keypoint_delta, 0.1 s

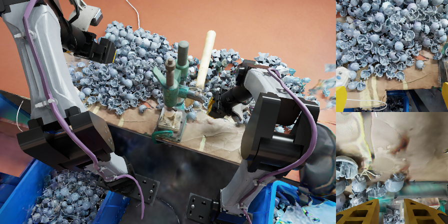R 163 632 340, -47 88 5, -22 -7 -97, 20. L -212 389 399, 14 88 45, 95 1 -32, 93. Camera 702, 0 88 47, 100 0 0

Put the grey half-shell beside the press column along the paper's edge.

R477505528486490510476484504 L500500500
